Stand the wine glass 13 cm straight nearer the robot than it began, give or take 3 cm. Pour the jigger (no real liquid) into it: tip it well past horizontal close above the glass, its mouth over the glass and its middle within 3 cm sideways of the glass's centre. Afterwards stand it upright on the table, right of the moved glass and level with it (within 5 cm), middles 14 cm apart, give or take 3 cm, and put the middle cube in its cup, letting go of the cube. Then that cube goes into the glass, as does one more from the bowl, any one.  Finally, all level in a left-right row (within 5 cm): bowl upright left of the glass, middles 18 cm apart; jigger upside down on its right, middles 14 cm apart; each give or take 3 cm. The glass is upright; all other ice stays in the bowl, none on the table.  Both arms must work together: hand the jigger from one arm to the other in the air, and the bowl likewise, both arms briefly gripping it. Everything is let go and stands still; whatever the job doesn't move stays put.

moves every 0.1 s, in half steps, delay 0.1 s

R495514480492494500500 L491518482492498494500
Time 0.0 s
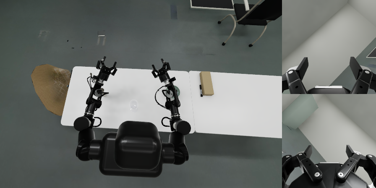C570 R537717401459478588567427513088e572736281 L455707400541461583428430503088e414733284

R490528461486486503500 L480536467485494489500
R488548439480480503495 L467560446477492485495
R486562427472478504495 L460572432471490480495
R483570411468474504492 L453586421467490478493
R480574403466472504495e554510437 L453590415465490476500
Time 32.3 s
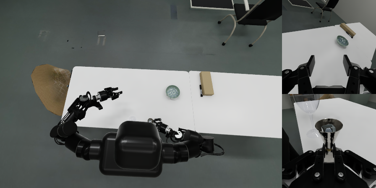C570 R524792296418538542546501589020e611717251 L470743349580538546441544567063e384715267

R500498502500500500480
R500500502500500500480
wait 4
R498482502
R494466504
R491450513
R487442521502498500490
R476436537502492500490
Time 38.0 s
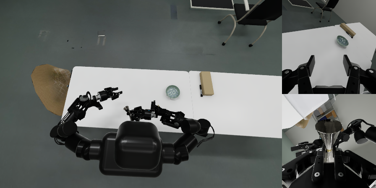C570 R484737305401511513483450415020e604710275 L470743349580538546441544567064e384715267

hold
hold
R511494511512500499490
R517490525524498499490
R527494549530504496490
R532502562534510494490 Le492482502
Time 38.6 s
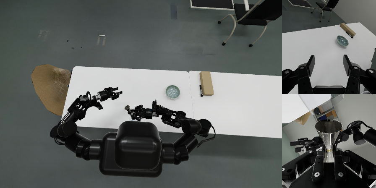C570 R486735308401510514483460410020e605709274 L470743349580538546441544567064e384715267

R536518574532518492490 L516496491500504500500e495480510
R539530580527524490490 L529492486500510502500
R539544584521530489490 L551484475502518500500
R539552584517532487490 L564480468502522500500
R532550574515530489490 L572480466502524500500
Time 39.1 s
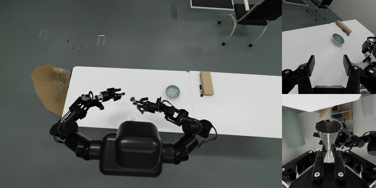C570 R496742328408512536463487408020e605709274 L477741345584538539447544572064e385713271

R528546568514528491490 L574478468502524500500e519486545
R521538553510522493490 L569486478500518500500e521484545
R516530541508516494490 L561494488502514500500
R507516522504508498490 L552504497502508500500
R502506506 L546510505
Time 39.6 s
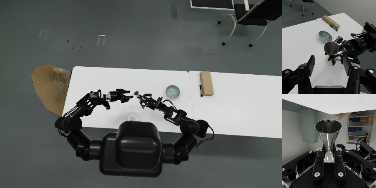C570 R503751343418514556444500417020e603714274 L495739339589537525459544580064e391713281

L543514510500502500495e524498531
L541514510500502500495e524492531
L531512510502500502495
L525506509
L512504505500500500460
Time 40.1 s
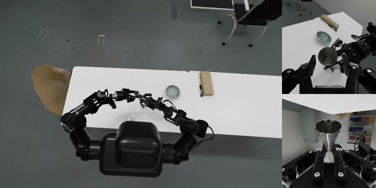C570 R503751343418514556444499417020e603714274 L503742341589537524460544580059e396714286

L504500504500500500460
L500498502500500500460
L502496498500502500461
L502496498500502500461
L502498498500500498461
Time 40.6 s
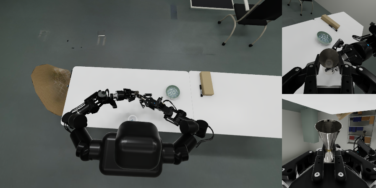C570 R503751343418514556444499417020e603714274 L504743342589538524459544580040e398714287

hold
L502498498
L502496498
L502496498
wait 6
R498500500500500500528
R500500500500500500528
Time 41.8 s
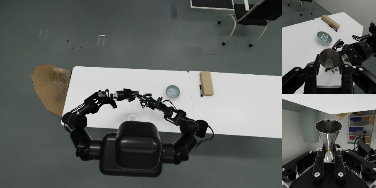C570 R503751343418514556444499417022e603714274 L504743342589537525459544580040e397714287

R500500500500500500524
R502500502500500498507 L498504506
L498504504
L498502502
L498502502
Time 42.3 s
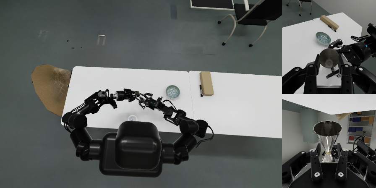C570 R503751343418514555444500417047e603714275 L504742341590537524460545580040e398714287

L498504502
R502504502498500494500 L498502502504500508490
R502508500493500488500 L502502500509500516490
R502508500489502481500 L506498496515500523490
R504510500485502477500 L508498494518500527490
R502508500485500475500 L510494491520502529490e506450528
R502508502484498473500 L510494491522502531490e512442533
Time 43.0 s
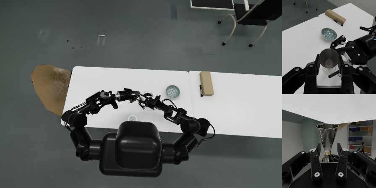C570 R503755342422532553444499417047e603709276 L505743341582549529453528584040e399711290

R502506502487498475500 L508496496522502533490
R502506504489500475500 L510496493520502529490
R500504504489500479500 L510494493515502521490
R494500502491498484500 L508496494511502517490e517452523
R496498502498500492460 L504498498507500510490e509458516
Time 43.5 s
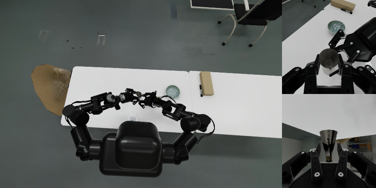C570 R505759342431556546444500417047e602703281 L507742339569562537450503587040e403702297

R498496504502500500460 L498498502504500506490
R498498500500500502465 L496502502
R498500500500500500469 L496502502
R498500500500500500469 L496502502
R500500500500500500469 L496502502
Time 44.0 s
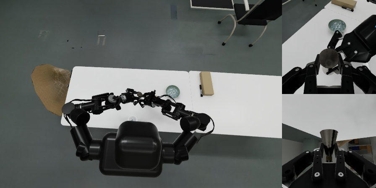C570 R504758342432557546444501417031e601702283 L508742339567564539450500587040e404697298

L498502502
L498502502
L498502502
L498502502
L498502502
L498502502
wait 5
L498502500500500500523
L498502500500500500523
L498502500500500500519
L502498496
L502498496
L504498496
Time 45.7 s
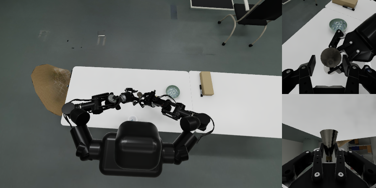C570 R504758342432557546444501417031e601702282 L507742340566564539450499586060e403696298

L504498496
L491486488
L479474481
R513512479 L461470480506506504500
R526526456500496500490 L449472483513512509500e456434471
R546546427498494498490 L438486496521522519495e458426466
R557556413498494498490 L428500508530532528495
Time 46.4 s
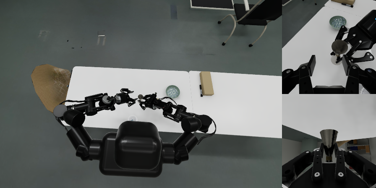C570 R507761336431557545446502416031e604702278 L497738337565565539456491589060e396689293

R562564400498494498490 L423520517534538534491
R566566396498494500490 L421530523538540538494
R564566396496496500490 L423536523538540540491e485464475
R564568398494496498490 L423534523538542540493e487470479
R547566413496496498490 L431532520537544542490
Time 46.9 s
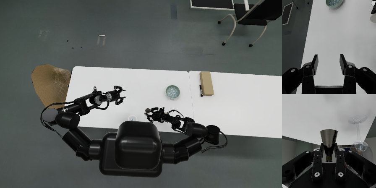C570 R521776312428556541452502412031e613701264 L476745343555572542499451587048e390679286

R536568430 L439532520532544540493
R515562453 L457530513528548540491
R500558466 L466532508525550543494
R493544480 L484528503519554543490
R495536486 L490528503515554543493
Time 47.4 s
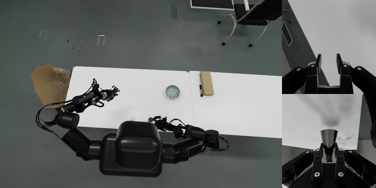C570 R527791298428558539453502412031e613706259 L462754348543581540560441554033e392674286

R496522494 L494526502517554545490
R498514496 L492526500517554545493e546468531
R500506500e495498516 L494524500514552541490e550464529
R500504500e495494518 L492522504514548541494
R498498504 L496518500512538533494
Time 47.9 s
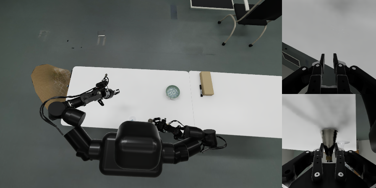C570 R526795297428558539453501412031e612709260 L459760350528589537593465514020e400669292

R498498504 L498516496508530526500
L500510496503518514500e525484509
L504504496500506504500e516486505
hold
L504500494
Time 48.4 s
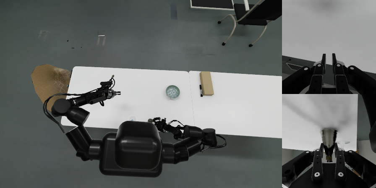C570 R526795298428558539453501412031e612709261 L458762351521590538598479496016e406666295

L504500494
L504500494
L502502494
L502502494
L502502494
L504502494
L504502494
L502502496
L502502496
L502500496
L502500494
L502502496
L502500496
L502500496
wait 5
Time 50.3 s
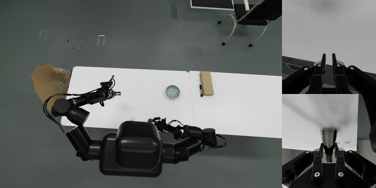C570 R526795298428558539453501412031e612709261 L458762351521590538598479495016e406666295

hold
R500500500500498500529
R500500500500498500529
R500500500500500500525
R500500498500500500508
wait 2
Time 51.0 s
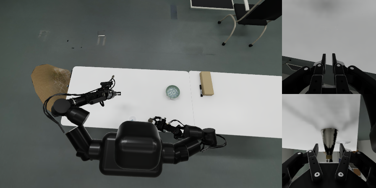C570 R526795298428557539454502411058e612708261 L458762351521590538598479495016e406666295

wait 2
R512492493
R523482487
R543472485
R555464487
R572458504
R583452517
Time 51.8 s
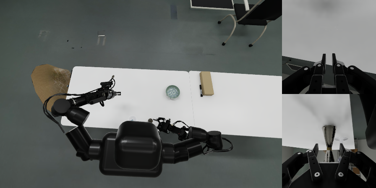C570 R534788295427557538454500411059e615700256 L458762350521590538598479495016e406666295

R595454545500506496500
R604458564500510494500
R603468580498516492496
R601478586495522488500
R596486593491528486492
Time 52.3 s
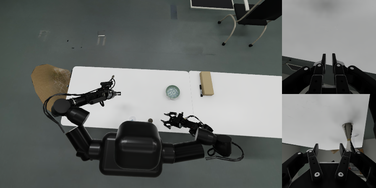C570 R557779307432561542446498416057e617687250 L458762350521590538598479495016e406666295

R592492597489532487493
R590494599489534487490
R588494599489536489493
R584494599489534489490
R584496599487534487493
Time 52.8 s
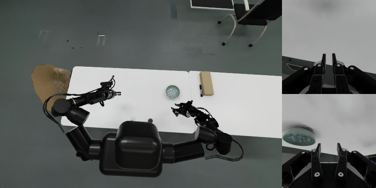C570 R582778330455573551423497437044e617686253 L458762350521590538598479495016e406666295

R574498596489532489490
R568502594491528490493
R551512579494522492495
R534516568496516496500
R517522545498508498500
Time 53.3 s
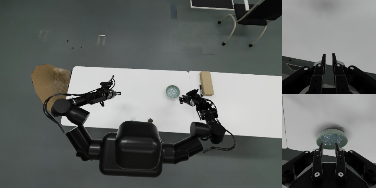C570 R600780351475581553409499458033e613691265 L458762350521590538598479495016e406666295

R506522534
R497514516
R498508504
hold
hold
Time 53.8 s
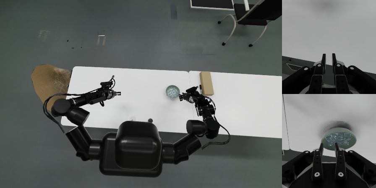C570 R602784357477581553408500461033e610696271 L458762350521590538598479495016e406666295

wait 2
R490508505
R480514509
R471524514
R467528518498502500500
R473528516
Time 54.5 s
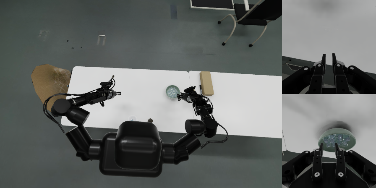C570 R598787359477582553408500461033e608698273 L458762350521590538598479495016e406666295

R481526513
R493526510
R494524508
R494518504
R496516502
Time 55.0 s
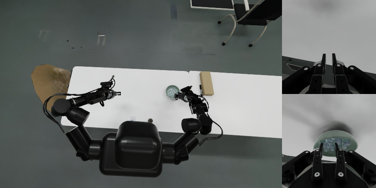C570 R595793362478582553408500461033e605702277 L458762350521590538598479495016e406666295

R498508502500502500495
R500504500500502500495
R498500500500500502495
R500500500500500502495
R500498502500500500495
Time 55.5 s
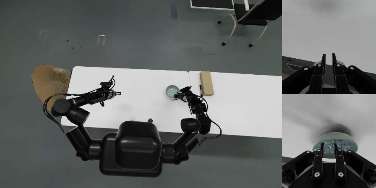C570 R594795362477582553408499461028e604704278 L458762350521590538598479495016e406666295

R500498500500500500495
R498498500500500500495
R498498502500500500495
R500498502500500500495
R502498502500500500495
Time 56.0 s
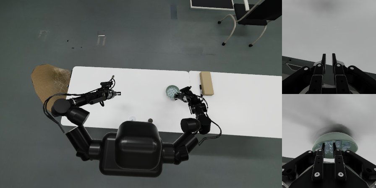C570 R594795362477582552408499461022e604704278 L458762350521590538598479495016e406666295

R500498502500500500495
R500498502502500500507
hold
hold
hold
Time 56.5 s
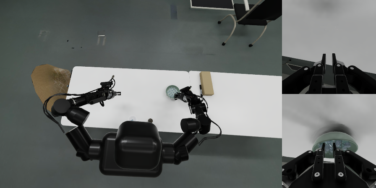C570 R594795362477582553408499461022e604704278 L458762350521590538598479495016e406666295

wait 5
R498488500
R496476502
R492458502
R486446503500496500500
R465438488502488502500
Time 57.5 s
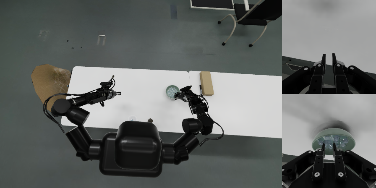C570 R593790361477582552408499461022e606700276 L458762350521590538598479495016e406666295

R446434475504480502500
R427434454502470502500
R417434445504466504500
R408436439504464504500
R408438437504464504500
